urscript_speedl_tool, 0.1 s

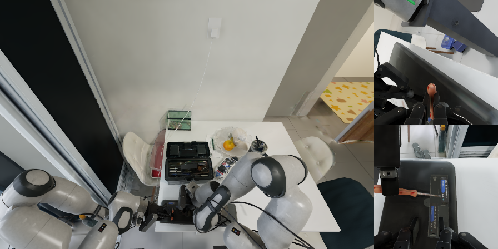R -14 1100 355, -48 87 3, 4 -1 100, 34. L -72 1078 301, 78 62 -5, -60 72 -35, 10. Camera 1146, 1 73 69, 100 -2 0

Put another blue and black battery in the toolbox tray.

speedl(in_tool([0.016, -0.001, -0.027, 0.00, 0.00, 0.00]), a=5) # right
rq_move(159) # right
speedl(in_tool([0.008, -0.014, -0.021, -0.03, 0.09, -0.11]), a=5) # left
rq_move(254) # left
